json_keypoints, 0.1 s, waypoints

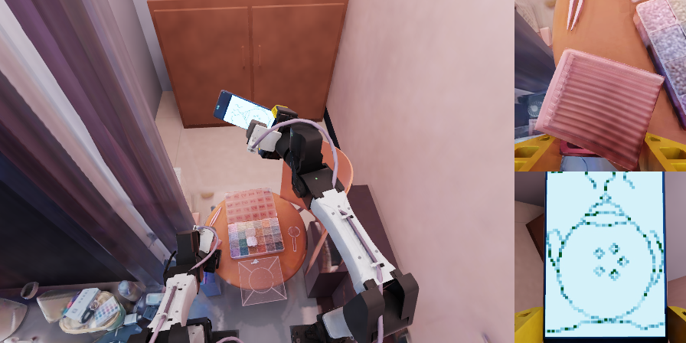R 441 -41 432, 93 36 -10, 25 -40 88, 75. L 264 174 50, 60 -12 -79, -22 -97 -2, 48. Camera -111 17 894, 65 -3 -76, -6 -100 -2
{"right": {"points": [330.3, -84.0, 443.7, 429.5, -21.6, 389.8, 453.4, -59.6, 473.6]}, "left": {"points": [191.5, 188.3, 144.8, 256.1, 140.9, 49.3, 271.3, 207.0, 50.8]}}

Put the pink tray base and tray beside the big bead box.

{"right": {"points": [330.1, -83.4, 443.2, 434.9, -29.9, 407.5, 448.2, -51.3, 454.9]}, "left": {"points": [194.9, 190.7, 145.6, 262.4, 143.0, 52.8, 278.2, 205.6, 54.6]}}
